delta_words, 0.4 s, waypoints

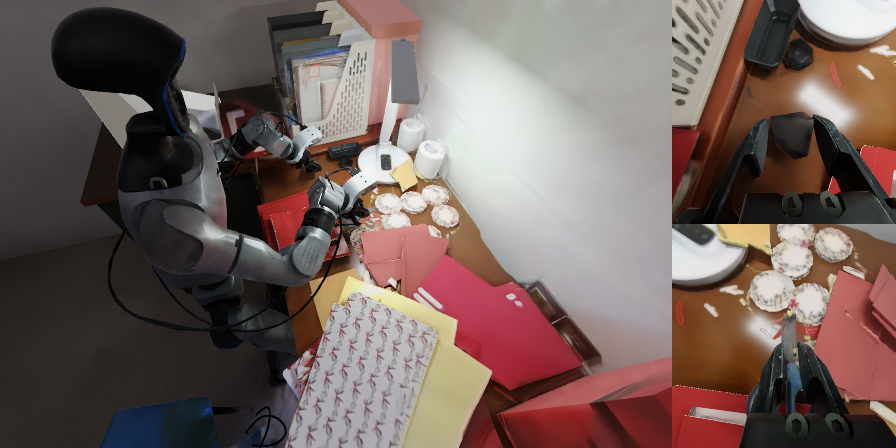R 73 590 481, 59 75 31, 50 -4 -86, 13. L -68 601 674, 51 77 38, 57 3 -82, 45. Camera 647, 0 80 60, 100 0 0

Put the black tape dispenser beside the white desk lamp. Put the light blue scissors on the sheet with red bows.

R up 25 near 15 tipaway 3 cw 2 tipright 2 close 13 L right 25 up 10 near 25 tipnear 1 ccw 1 tipright 2 close 45
